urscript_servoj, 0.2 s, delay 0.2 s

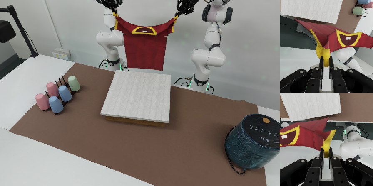R joints 10 -30 5 -84 20 49 28, 198 -243 577, -19 17 -97, 0 -98 -18, 11. L joints -4 -58 -9 -110 -46 69 -53, 121 144 579, 4 -57 -82, 38 -75 54, 12. Camera 1245 288 1047, -65 -22 -73, -33 95 0
servoj([0.1747, -0.5212, 0.0857, -1.4681, 0.3490, 0.8500, 0.4803]) # right
rq_move(222) # right
servoj([-0.0747, -1.0075, -0.1596, -1.9189, -0.8066, 1.2043, -0.9228]) # left
rq_move(221) # left

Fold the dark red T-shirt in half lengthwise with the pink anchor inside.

servoj([0.1738, -0.5387, 0.0841, -1.4820, 0.3494, 0.8556, 0.4776]) # right
rq_move(255) # right
servoj([-0.0716, -1.0187, -0.1619, -1.9254, -0.8009, 1.2081, -0.9213]) # left
rq_move(254) # left
